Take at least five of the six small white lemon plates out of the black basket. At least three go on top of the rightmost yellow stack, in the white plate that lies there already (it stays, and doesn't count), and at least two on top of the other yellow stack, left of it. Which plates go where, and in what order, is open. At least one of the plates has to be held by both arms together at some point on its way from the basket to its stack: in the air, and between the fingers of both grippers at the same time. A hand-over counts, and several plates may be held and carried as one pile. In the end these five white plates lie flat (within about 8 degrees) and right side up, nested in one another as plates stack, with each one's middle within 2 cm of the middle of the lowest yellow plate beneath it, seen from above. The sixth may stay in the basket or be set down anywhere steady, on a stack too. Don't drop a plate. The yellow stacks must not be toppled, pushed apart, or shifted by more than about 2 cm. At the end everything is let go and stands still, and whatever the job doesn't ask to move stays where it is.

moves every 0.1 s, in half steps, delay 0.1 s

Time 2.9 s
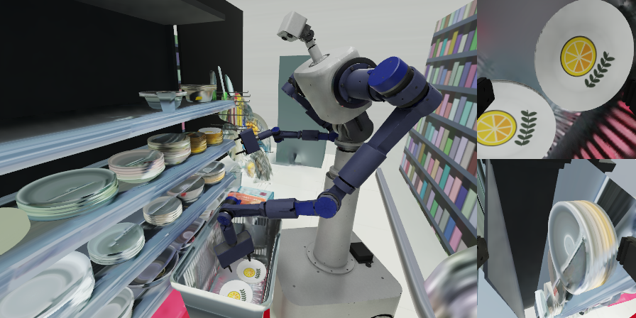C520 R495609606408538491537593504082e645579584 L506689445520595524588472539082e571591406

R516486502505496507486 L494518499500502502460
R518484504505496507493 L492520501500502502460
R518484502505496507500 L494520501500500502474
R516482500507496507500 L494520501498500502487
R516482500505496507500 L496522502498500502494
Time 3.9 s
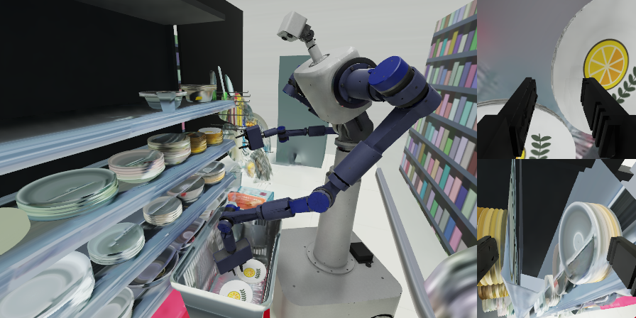C520 R502599607404527488525595518069e657572600 L504700446516596522589476539028e567589411

R510478497505496507500 L501524506
R510480497505494507500 L503520506
R510480497505494507500 L501516506
R508478497505496507500e510488501 L502514504
R508478497505496507500e509490491 L502512502
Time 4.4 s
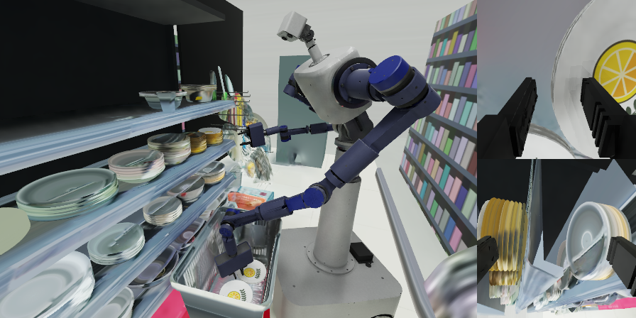C520 R505593606404522485517595524069e661569606 L504705447516596521589477539028e565588414

R508478497505496507500 L502508502
R508478497505498507500 L500506502
R507478495505498507500 L500502500500502500473
R507476495505496507500 L500500500500502500473
R506476497505496507500 L500500500500500500484
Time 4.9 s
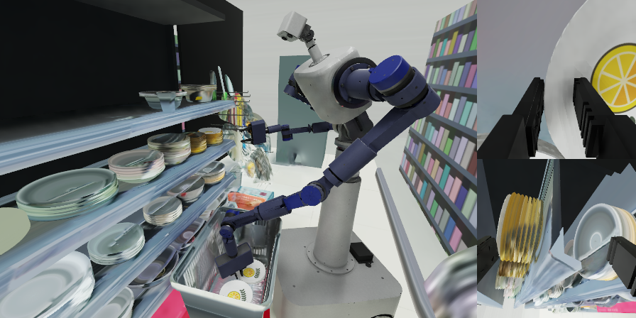C520 R507587604403516483511595530069e663566603 L505706447516596522589476539017e564587416

R506478497505496507500 L500500500500500500484
R506478497505496507500 L500500500500500500484
R504476496505496507500
R504476496507496507500 L500496500
R505476494507496507500 L500492500
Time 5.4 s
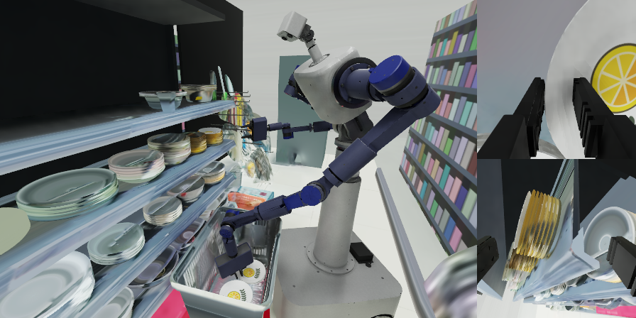C520 R508581603403511480503593536069e664565601 L505706448516596522589476538017e564587415

R505478494505496507500 L500488500
R504476496505496507500 L500484498
R502476496505496507500 L498480498
R502478496507496507500e498502484 L496478498
R502478496507496507500e498502482 L494476499
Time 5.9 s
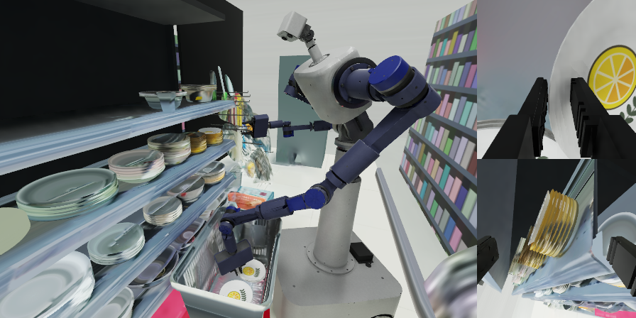C520 R509575602403507476496591542069e664565599 L504701448516596522589476538013e567589413

R502476496505496507500 L494476499
R503476494505496509500 L496474500
R503476494507496509500 L496476498
R500476496505496507500 L494476497
R500476496505496507500 L494474499
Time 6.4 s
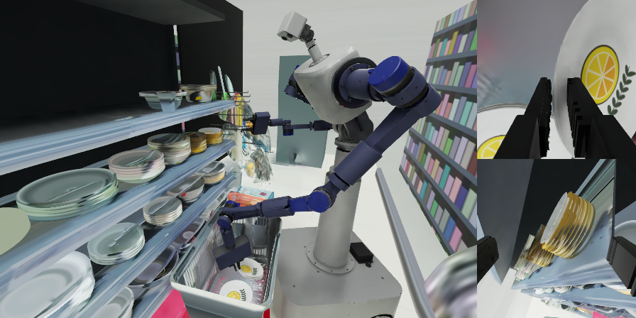C520 R510569601404502473488588547069e664565598 L502694447516596522590477538009e568590410

R498476496507496507500 L494476499
R498476496507496507500 L494476499
R498476496505496507500 L494476499
R498476496505496507500 L494474499
R498486496504498504500e492508495 L498486500
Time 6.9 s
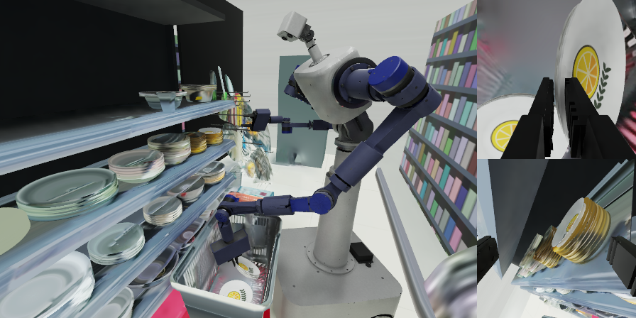C520 R509562600405497469481584551069e663566599 L501688447516596522590477538006e569590408

Re495504489
hold
hold
hold
L498496500e504502496
L496486502502494502495e507504493
